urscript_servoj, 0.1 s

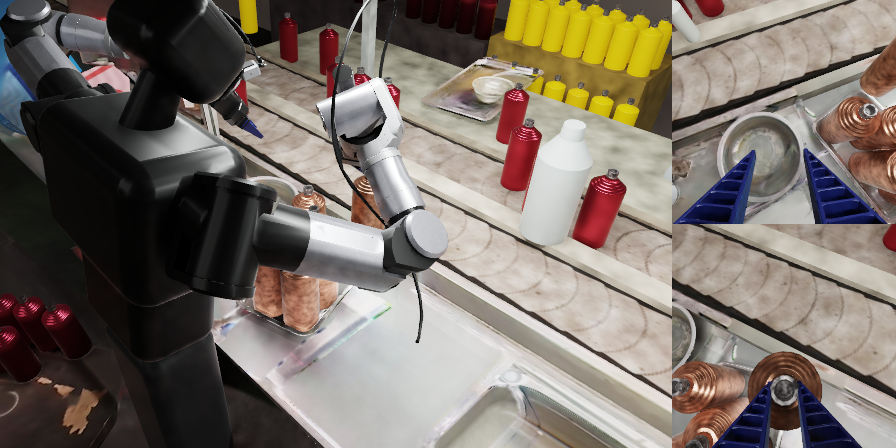R joints -63 -40 28 -116 -52 95 -54, 467 -53 225, 55 32 -77, 49 -87 -2, 24. L joints -8 103 9 -141 76 55 44, 381 236 247, 62 -22 -76, -34 -94 -1, 46. Camera -305 -714 873, 56 56 -62, 71 -70 1
servoj([-1.1001, -0.6980, 0.4871, -2.0180, -0.9030, 1.6619, -0.9436]) # right
rq_move(196) # right
servoj([-0.1443, 1.7985, 0.1526, -2.4696, 1.3218, 0.9579, 0.7706]) # left
rq_move(141) # left

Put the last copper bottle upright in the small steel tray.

servoj([-1.0984, -0.7076, 0.5666, -2.1212, -0.8742, 1.6539, -0.8517]) # right
rq_move(255) # right
servoj([-0.1410, 1.8001, 0.1524, -2.4669, 1.3290, 0.9605, 0.7654]) # left
rq_move(137) # left
